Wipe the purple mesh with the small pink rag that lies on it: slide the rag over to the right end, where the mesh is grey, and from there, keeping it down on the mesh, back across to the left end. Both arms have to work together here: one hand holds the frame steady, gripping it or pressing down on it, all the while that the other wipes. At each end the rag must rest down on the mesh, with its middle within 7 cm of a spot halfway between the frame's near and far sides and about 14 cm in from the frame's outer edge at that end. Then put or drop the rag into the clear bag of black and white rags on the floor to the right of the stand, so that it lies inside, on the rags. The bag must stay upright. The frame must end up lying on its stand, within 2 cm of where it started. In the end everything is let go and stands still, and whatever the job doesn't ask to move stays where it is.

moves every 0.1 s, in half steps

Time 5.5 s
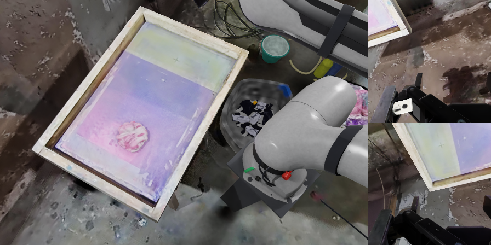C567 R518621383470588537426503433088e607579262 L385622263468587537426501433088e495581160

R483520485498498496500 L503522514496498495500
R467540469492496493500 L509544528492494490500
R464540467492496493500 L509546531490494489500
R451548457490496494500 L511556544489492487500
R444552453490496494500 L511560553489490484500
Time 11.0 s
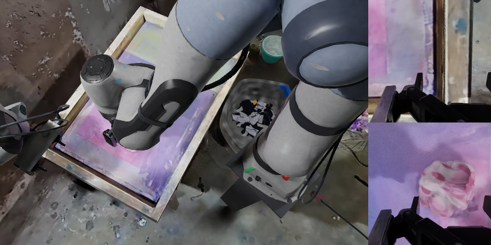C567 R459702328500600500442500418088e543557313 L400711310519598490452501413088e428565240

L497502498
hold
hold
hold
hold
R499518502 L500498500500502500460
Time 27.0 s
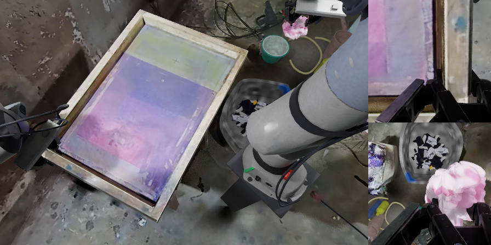C567 R604687415503600500402503520041e574555322 L399711309519598489451500413039e427566240

R572494450499510506490e519496467
R521492473
R489492487500496504490
R483492490500494504490
R483492490500494504490
R483490490500494504490
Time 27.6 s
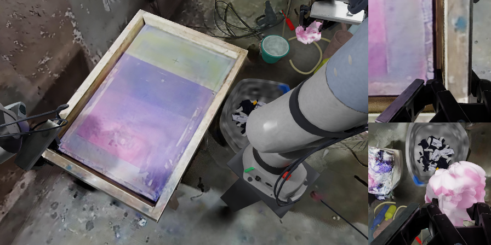C567 R612687411502600500403502525041e576555320 L399711309519598489451500413039e427566240

R485490491500494504490
R491490492
R497494493
R502498497
hold
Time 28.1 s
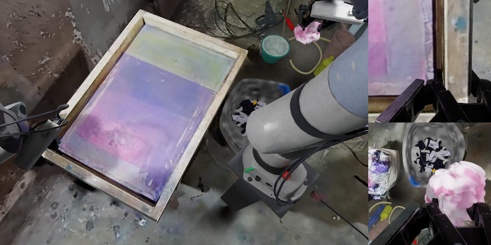C567 R610686410500600500403500522041e576554317 L399711309519598489451500413039e427566240

hold
R501502503
R501502503
R503502502
R503502502
R503502502
R503502502
R503502502
R503502502
R503502502
R503502502
R503502502
R503502502
R503502502
R503502502
R503500502
R502500504
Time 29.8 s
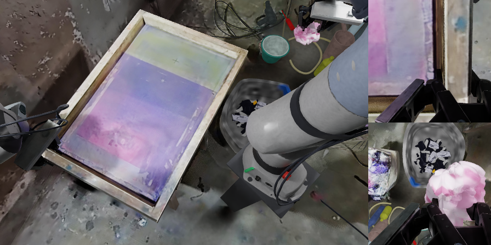C567 R610686409500600499402500522041e576554318 L399711309519598489451500413039e427566240

R502498504
R502498504
R504500505e500500504
R513506510500502496490e495502516
R524514521500502493490e493506535
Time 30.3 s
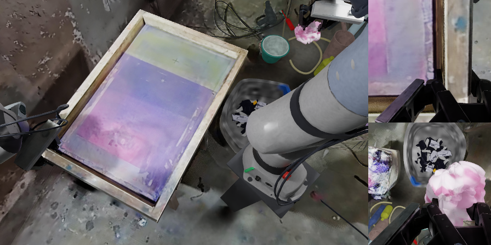C567 R611686410501600500403501522041e576555319 L399711309519598489451500413039e427566240

R540524535500502488490e487510562
R554538551499502483490e483518588
R563556563498502480490e481530614
R570576574497500477490e484544637
R573596581495500476490e487560655
